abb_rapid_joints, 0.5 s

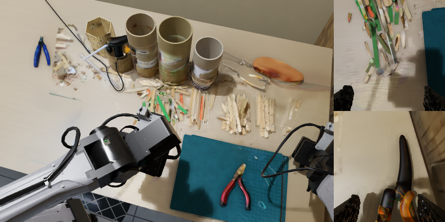R joints -14 102 49 2 -3 -5, 413 -325 23, 62 -10 -78, -15 -99 1, 61. L joints -39 68 59 -64 -14 -37, 213 109 149, 36 1 -93, 0 -100 -1, 70. Camera 60 2 802, 38 13 -91, 33 -94 0
T_ROB_R: MoveAbsJ [-14.0,102.1,49.1,2.1,-3.4,-4.8], vmax, fine, tool0;
T_ROB_R: g_MoveTo 61.1;
T_ROB_L: MoveAbsJ [-39.3,68.4,59.1,-64.3,-13.6,-37.5], vmax, fine, tool0;
T_ROB_L: g_MoveTo 69.8;

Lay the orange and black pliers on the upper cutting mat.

T_ROB_R: MoveAbsJ [-10.8,101.6,49.9,-0.3,-1.6,-2.2], vmax, fine, tool0;
T_ROB_R: g_MoveTo 60.5;
T_ROB_L: g_MoveTo 69.6;
